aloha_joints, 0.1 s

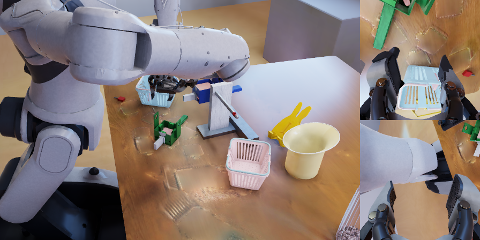R joints 33 -39 -39 -101 59 -37 71, 282 -108 344, -51 68 -53, 62 -14 -77, 75. L joints -37 -89 69 -117 -8 -6 -14, 252 126 121, -10 -7 -99, -99 3 10, 51. Camera 282 -989 822, 3 81 -59, 100 -3 0
[-0.645, -1.552, 1.201, -2.035, -0.146, -0.105, -0.239, 0.42, 0.568, -0.679, -0.679, -1.759, 1.030, -0.640, 1.235, 0.62]

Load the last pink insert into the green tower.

[-0.669, -1.548, 1.281, -2.047, 0.143, -0.198, -0.130, 0.43, 0.568, -0.679, -0.679, -1.759, 1.030, -0.640, 1.235, 0.63]
